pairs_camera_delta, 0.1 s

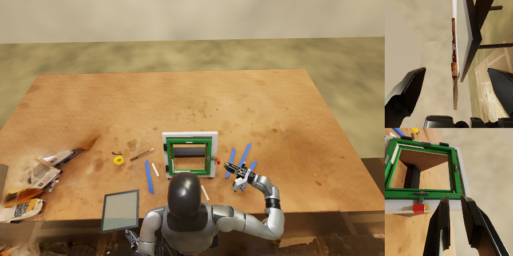R 163 178 816, -85 -38 37, 7 -77 -63, 14. L -322 527 867, -72 -58 38, -6 59 80, 82. Camera 1034, 0 -55 -84

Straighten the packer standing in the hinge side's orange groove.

R: position x=-1 y=+0 z=-2 rotation rx=-0.1 ry=-0.7 rz=-0.1 grip=+1 | L: position x=+21 y=+16 z=+12 rotation rx=+2.6 ry=+4.1 rz=-1.2 grip=+1
